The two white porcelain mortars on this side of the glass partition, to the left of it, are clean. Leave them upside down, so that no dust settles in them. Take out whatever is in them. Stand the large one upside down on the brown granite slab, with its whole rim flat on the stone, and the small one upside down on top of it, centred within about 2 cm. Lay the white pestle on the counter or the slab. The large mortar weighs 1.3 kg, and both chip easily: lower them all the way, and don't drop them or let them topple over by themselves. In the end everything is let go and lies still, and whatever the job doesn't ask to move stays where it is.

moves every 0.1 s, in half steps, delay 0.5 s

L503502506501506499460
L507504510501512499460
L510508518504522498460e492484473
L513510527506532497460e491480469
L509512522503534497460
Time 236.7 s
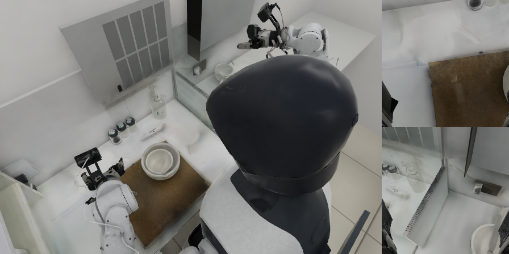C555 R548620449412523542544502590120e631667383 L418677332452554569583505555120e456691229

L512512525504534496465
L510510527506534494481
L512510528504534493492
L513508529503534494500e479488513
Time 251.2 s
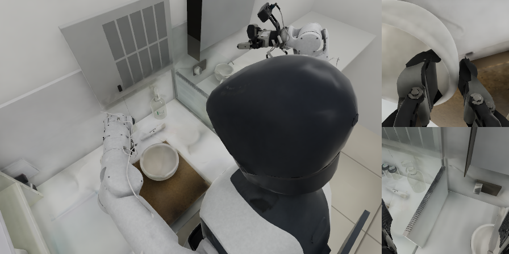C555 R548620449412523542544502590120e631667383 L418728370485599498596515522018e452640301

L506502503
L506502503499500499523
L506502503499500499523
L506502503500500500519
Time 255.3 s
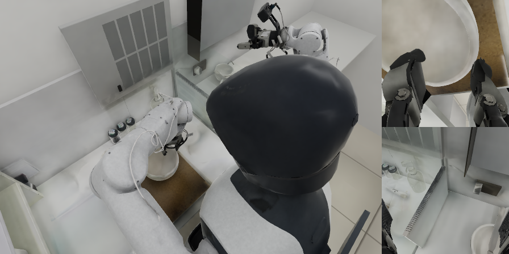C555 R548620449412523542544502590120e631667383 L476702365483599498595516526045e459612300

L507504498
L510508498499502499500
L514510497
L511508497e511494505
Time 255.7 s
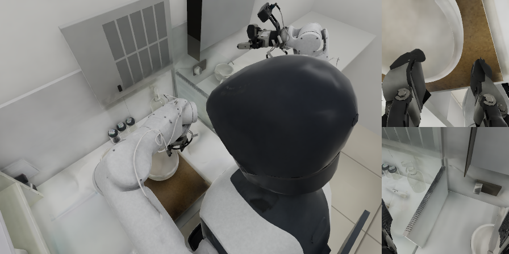C555 R548620449412523542544502590120e631667383 L481703365485599498595515526045e461611301

L507504498e511490503
hold
hold
hold
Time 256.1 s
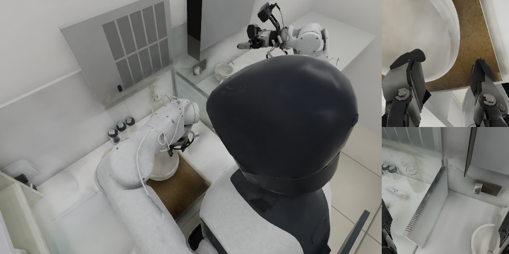C555 R548620449412523542544502590120e631667383 L482704365485599497596515525045e463610302

hold
hold
hold
hold
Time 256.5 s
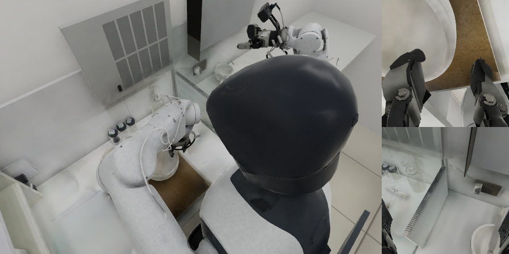C555 R548620449412523542544502590120e631667383 L483704364485599497596515525045e464610302

L499508499
L499516499
L496534496
L494546494
L496534493
L496526493
L494526497e506506506
L496528496e507504507
L496514499
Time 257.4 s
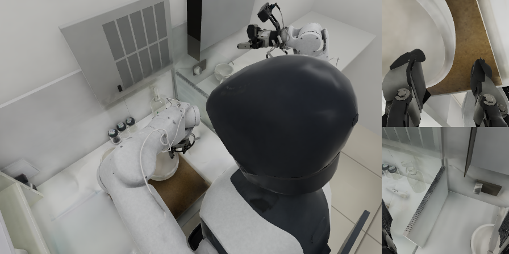C555 R548620449412523542544502590120e631667383 L482710364485599498596515524045e463612303

L496512499
L497514500
L497514500
L496512502
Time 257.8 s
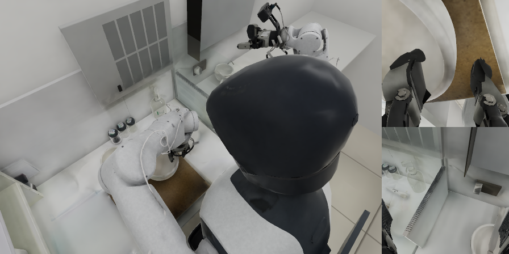C555 R548620449412523542544502590120e631667383 L482715363485599497596515524045e463615304

L496510502
L497510500e509496505
L496512502e510496504
L493506502
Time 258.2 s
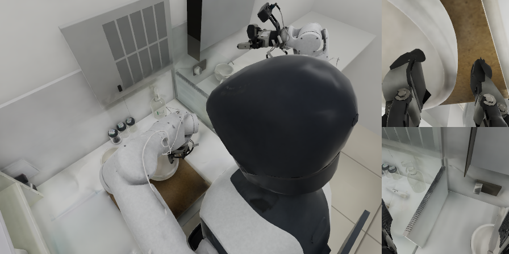C555 R548620449412523542544502590120e631667383 L482718363485599497596515524045e463616305

L496500502
hold
hold
L499500501500500500460
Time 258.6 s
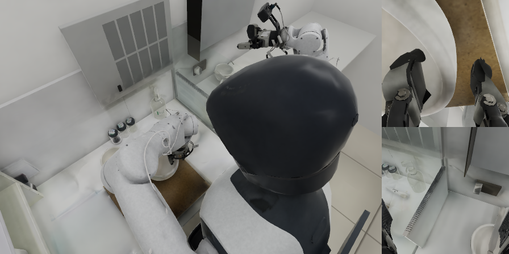C555 R548620449412523542544502590120e631667383 L481720363485599497596515524045e464616305

L499500501500500500460
L499500501500498500468
L501500499499498499481
L501500499500500500482
